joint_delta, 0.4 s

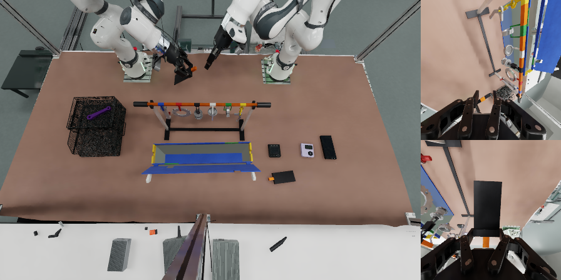R joints 70 -26 -12 -151 32 153 120, 252 -79 324, 0 59 -81, -100 -1 -1, 67. L joints -67 -19 5 -139 4 153 -134, 268 13 385, 27 -48 -83, 86 -27 44, 39. Camera 868 27 1050, -31 0 -95, -1 100 0

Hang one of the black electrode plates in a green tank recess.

R497509502506500499500460 L441548560547301482524501
